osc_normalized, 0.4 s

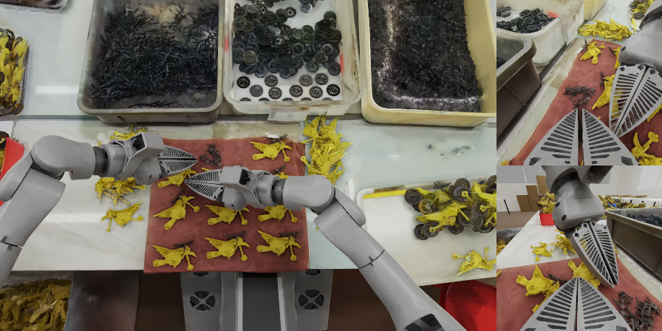R 505 177 24, 20 87 -45, 97 -22 0, 0. L 564 179 23, 23 -63 -74, -94 -34 -1, 4. Camera 298 32 830, 30 0 -95, -1 -100 0

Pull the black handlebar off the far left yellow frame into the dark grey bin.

[0.001, 0.003, 0.017, 0.019, -0.002, 0.002, 1.00, 0.002, 0.005, 0.178, 0.002, 0.000, 0.006, 1.00]
